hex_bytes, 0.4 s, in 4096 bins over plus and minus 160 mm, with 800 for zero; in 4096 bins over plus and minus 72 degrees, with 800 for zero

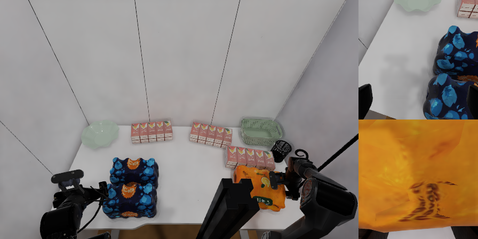R 529 816 350, 22 97 -4, 19 -1 98, 60. L -296 620 260, -21 73 65, 96 2 29, 99. Camera 891, 2 72 70, 100 -3 0

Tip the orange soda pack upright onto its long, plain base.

A5A82D77B7F57FE7D2673800800800800800800000
